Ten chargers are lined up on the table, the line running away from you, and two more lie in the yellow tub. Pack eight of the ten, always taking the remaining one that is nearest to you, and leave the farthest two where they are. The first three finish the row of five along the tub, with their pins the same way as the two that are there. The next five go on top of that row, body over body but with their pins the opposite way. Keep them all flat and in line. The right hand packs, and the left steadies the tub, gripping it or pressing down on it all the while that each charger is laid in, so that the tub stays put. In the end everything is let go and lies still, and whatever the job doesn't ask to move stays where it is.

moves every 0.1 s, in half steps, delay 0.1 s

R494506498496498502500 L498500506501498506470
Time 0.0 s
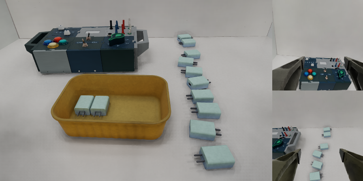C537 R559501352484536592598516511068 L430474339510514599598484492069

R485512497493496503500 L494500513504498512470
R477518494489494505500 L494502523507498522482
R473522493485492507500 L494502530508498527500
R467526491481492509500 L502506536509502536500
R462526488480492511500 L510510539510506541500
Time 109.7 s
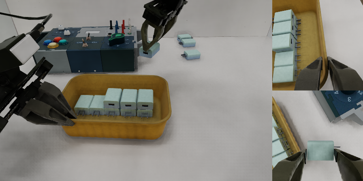C537 R504547362468592520548497588047 L470560312572570501486516402007

R443494463500456503490
R442498461499456502490
R439498462499456502490
R432498454499468502490
R425498450499480502490
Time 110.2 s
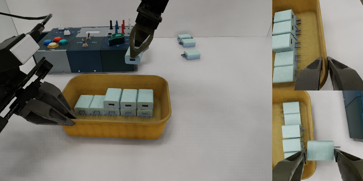C537 R494546353463592508516498599047 L470560312572570501486516402007

R432498454500486503490
R433504456500494503490
R436512460
R438514459
R445512464
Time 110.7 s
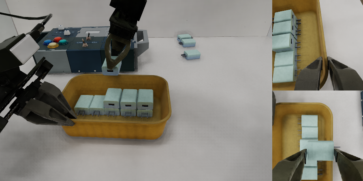C537 R480548341462592505509498600047 L470560312572570501486516402007

R458518476
R469524488
R477524494
R481520496
R482518495
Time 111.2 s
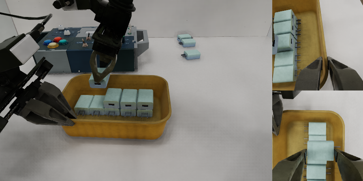C537 R476552338462592506508497600047 L470560312572570501486516402007

R483516493
R483514493
R484516491
R486516492
R487510494
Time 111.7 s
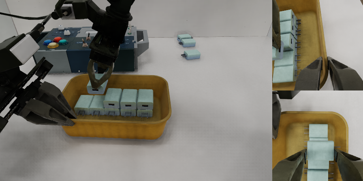C537 R474556337462592506509497600047 L470560312572570501486516402007

R490506493
R492502494
R491500496
R491500496
R492502494
R492500497
R494500498
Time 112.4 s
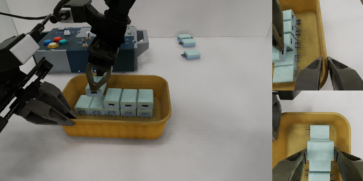C537 R473557336462592505509498600047 L470560312572570501486516402007

R496498502
R496498502
hold
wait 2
R502506501
R503514500
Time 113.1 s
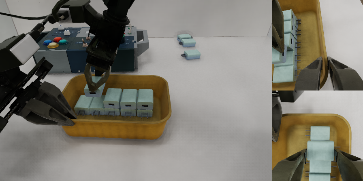C537 R473557336461592506509498600047 L470560312572570501486516402007

R504524501499500502490
R507530497
R508528499
R512526496
R512526496
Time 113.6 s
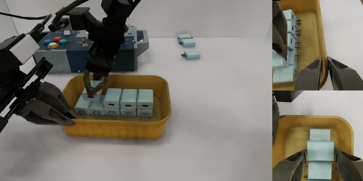C537 R471560337459591506508497600047 L470560312572570501486516402007

R515526496496502499490
R515524496
R517522497
R517520497
R515516496
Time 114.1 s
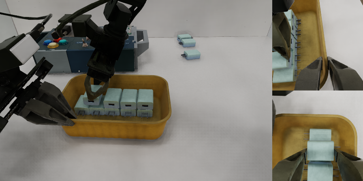C537 R471563337458591505507498600047 L470560312572570501486516402007

R515514496
R515510496
R515510496
R515510496
R515510496
R512508496
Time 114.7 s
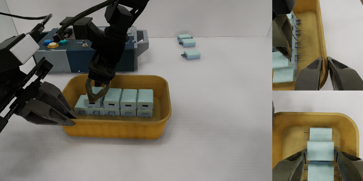C537 R472564336459591505508499600047 L470560312572570501486516402007

R508504499
R504502501
hold
hold
R503500500501500498514
R502500501501500498508
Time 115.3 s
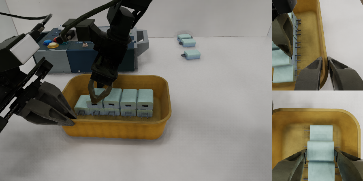C537 R473565336459591504508499600048 L470560312572570501486516402007

hold
hold
hold
hold
R497482500
